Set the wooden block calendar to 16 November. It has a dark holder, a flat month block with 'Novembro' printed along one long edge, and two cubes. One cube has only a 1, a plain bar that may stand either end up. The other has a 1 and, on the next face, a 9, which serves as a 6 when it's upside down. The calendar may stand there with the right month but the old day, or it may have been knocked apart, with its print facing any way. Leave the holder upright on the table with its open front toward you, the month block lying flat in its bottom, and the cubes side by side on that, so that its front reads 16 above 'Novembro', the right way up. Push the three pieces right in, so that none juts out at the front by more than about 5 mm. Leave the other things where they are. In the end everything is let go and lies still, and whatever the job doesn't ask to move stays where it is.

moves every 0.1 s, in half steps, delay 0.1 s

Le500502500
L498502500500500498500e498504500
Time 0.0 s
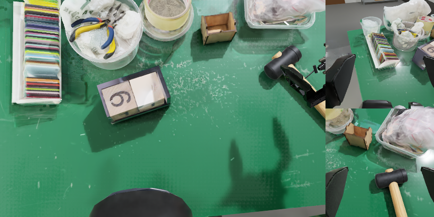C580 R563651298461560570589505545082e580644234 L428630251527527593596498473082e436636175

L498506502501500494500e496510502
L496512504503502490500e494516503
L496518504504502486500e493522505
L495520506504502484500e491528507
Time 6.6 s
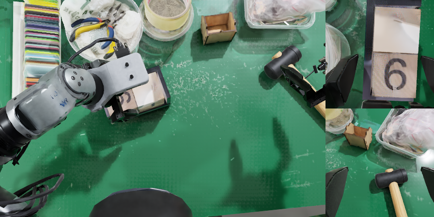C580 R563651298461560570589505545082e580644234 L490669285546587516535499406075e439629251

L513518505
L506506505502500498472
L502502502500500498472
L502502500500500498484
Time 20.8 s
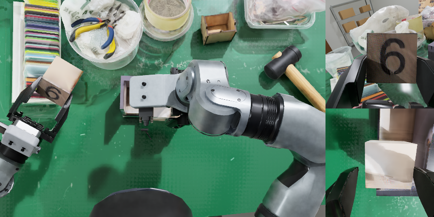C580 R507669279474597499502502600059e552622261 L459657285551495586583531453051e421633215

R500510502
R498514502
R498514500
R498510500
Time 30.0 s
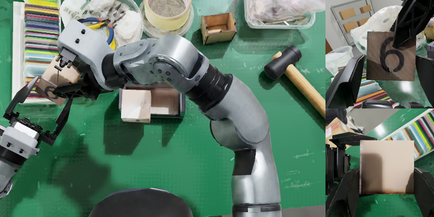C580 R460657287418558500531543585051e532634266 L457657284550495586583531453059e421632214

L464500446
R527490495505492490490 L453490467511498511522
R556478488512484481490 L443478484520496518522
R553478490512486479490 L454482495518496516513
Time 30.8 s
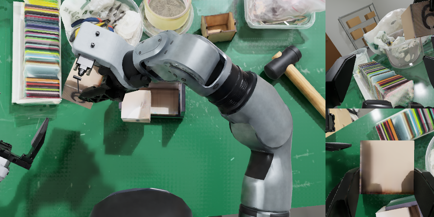C580 R473651285428569497525530592051e538625265 L447654276550490586580543458081e422629210

R570498487513482473490 L496502500
R557496496512488479490 L496502500
R557506490511486477490 L496502500
R568506489513484475490e537466476 L496502500
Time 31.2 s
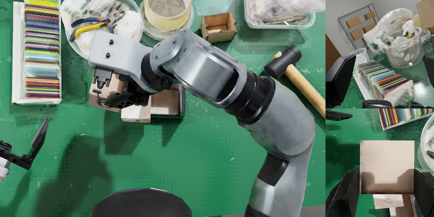C580 R483650282438578495518521596051e543619263 L446654276550491586580543458081e422629210

R557504498512490479490e533468477
R553510494510488481490
R551516490508486481490
R557512494512486479490
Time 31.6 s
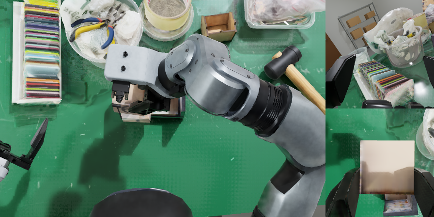C580 R493650280448585496512512599051e548615259 L446654276550491586580543458081e422629210

R547516497510490483490
R536518500507494487490
R528518499505494490490
R524516503505496492490
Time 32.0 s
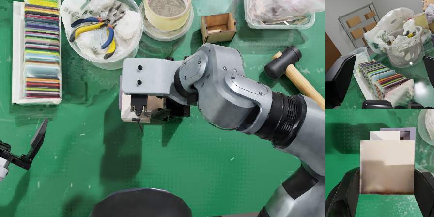C580 R500653278457590498505505600051e552613257 L446654276550491586580543458081e422629210

R522514504503498492490
R520514504503500494490
R520514504503500494490
R518512504503500494490
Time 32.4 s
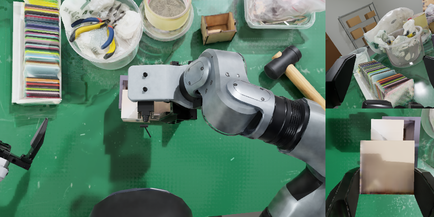C580 R503655278461592498502503600051e554613256 L446654276550491586580543458081e422629210

R515510506503500494490
R511508505
R507504507
R505502507
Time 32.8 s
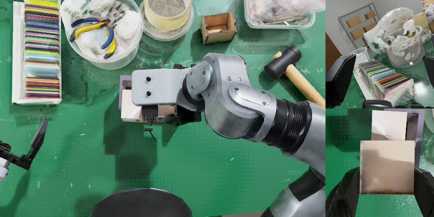C580 R505656277463593499500501600051e555613255 L446654276550491586580543458081e422629210

R505502509
R505502509
R505502509
R503500506
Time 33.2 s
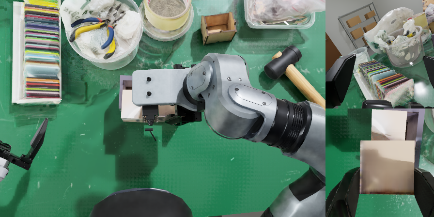C580 R505656278463593499500501600051e555614255 L446654276550491586580543458081e422629210

R502500504
hold
hold
hold
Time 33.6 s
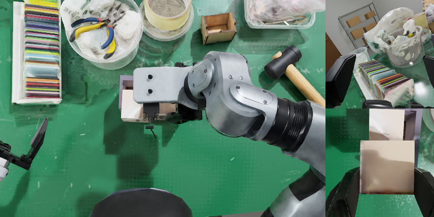C580 R505656278463593500502501600051e555614256 L446654276550491586580543458081e422629210

R502502504
R503506506
R502514504
R500522502
R496518500
R490508495
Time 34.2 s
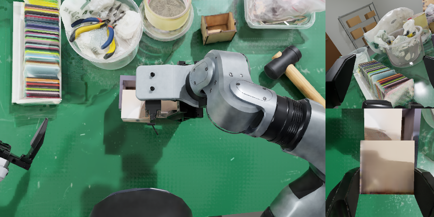C580 R506659280464593500503501600051e556615256 L446654276550491586580543458081e422629210

R485500494
R485500494
R488500497
R492498497
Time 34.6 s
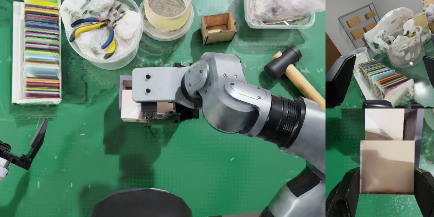C580 R505660279464593500502501600051e555616257 L446654276550491586580543458081e422629210

R492504497
R494512497
R496518496499498506490
R497518494499498512490
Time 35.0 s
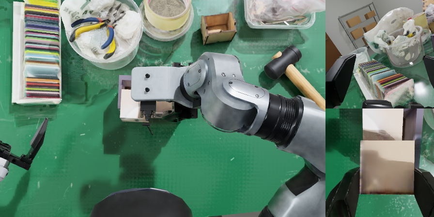C580 R505662280464593500503501600051e555617257 L446654276550491586580543458081e422629210

R497518494500496516490
R495518493502496516490
R495520493502496514490
R495518493502496514490
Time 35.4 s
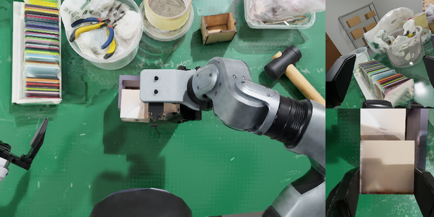C580 R505666280457590500504502600051e559620257 L446654276550491586580543458081e422629210

R494512495501496512490
R492508495501496510490
R492508495501496506490
R494508495501496506490
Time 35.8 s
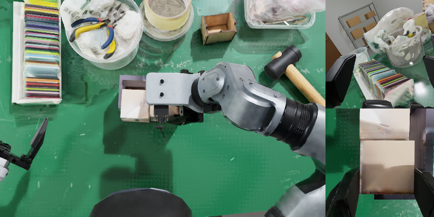C580 R506669279452588500503502600051e562623256 L446654276550491586580543458081e422629210

R494508495502496504490
R494508495
R494506497
R494504497
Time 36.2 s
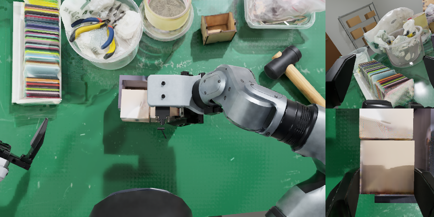C580 R505671279450587500503502600051e563625256 L446654276550491586580543458081e422629210

R494502495
R494500495
R494500495
R494500495
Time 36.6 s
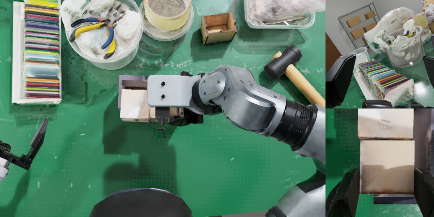C580 R505672279450587500503502600051e563625256 L446654276550491586580543458081e422629210

R494500495
R494500495
R496500496
R498498496
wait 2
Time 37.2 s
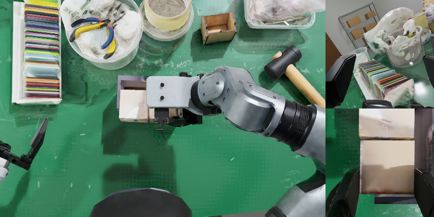C580 R505672279450587500502501600051e563625256 L446654276550491586580543458081e422629210

hold
hold
R500500500500502502514
R500500500500502502508
hold
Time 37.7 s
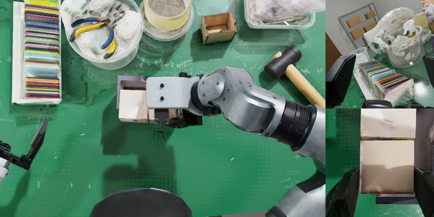C580 R505672279449586499501502600057e563625256 L446654276550491586580543458081e422629210

hold
hold
hold
hold
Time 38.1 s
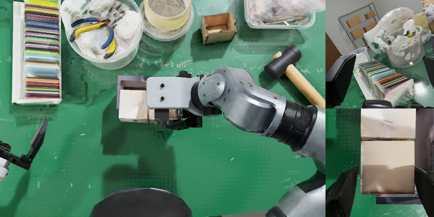C580 R505672279449586500502502600059e563625256 L446654276550491586580543458081e422629210

R500474500
R500446500
R500434498505490494500
R501440494507482489500
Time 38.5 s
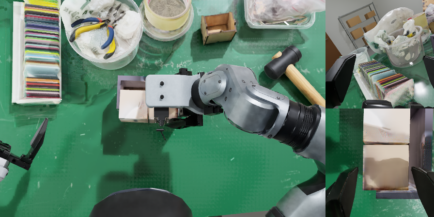C580 R504666279449586500501501600059e562622255 L446654276550491586580543458081e422629210

R499460494514472481481
R501476492516470480481
R499488492519466478489
R497490490520464478500
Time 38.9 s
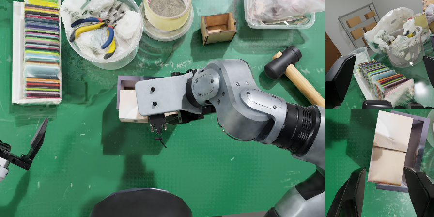C580 R504658277457590499484493598041e559617255 L446654276550491586580543458081e422629210

R495492491520462478500
R499494492520464478500
R499498492520464478500
R497500492520464478500
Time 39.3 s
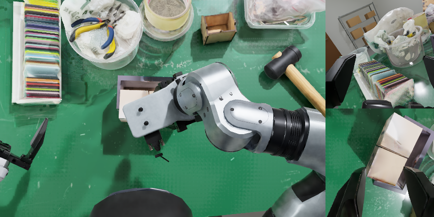C580 R503656274468595502461485591040e556614255 L446654276550491586580543458081e422629210

R497502492519462478500
R497504492519462478500
R497508494520462478500
R497510494520464478500
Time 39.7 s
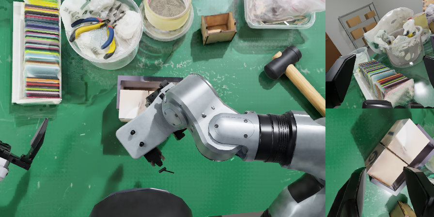C580 R502657272479597506439482578040e554611255 L446654276550491586580543458081e422629210

R497514494520464478500
R497516494520464478500
R497520492520462478500
R497522494520464478500
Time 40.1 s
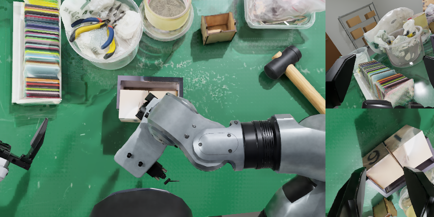C580 R501659270488598513422482560040e550610255 L446654276550491586580543458081e422629210

R497524494520464480500
R497526494522464480500e474484497
R497530494522462480500e472484497
R499536494520464478500
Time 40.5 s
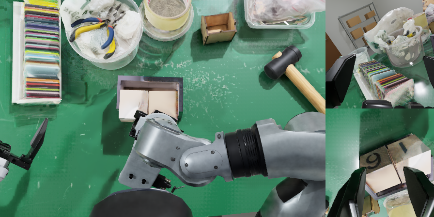C580 R500663268495597523408486538040e547609256 L446654276550491586580543458081e422629210

R498540496518466480500
R498534498518470482500
R500526500516478486500
R499520506513484489500
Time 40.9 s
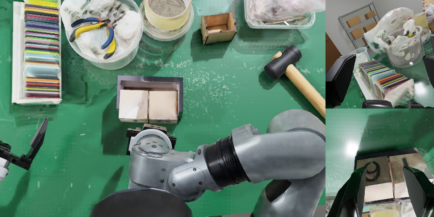C580 R499669266500595532401494516040e541607256 L446654276550491586580543458081e422629210

R501518510511488491500
R501518512509488493500
R501518510509488493500
R501518510509488493500
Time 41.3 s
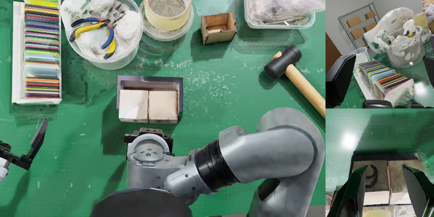C580 R499672266501593537400498507040e538608257 L446654276550491586580543458081e422629210

R501518508509488493500
R501512508507494495500
R503506506
R503504506
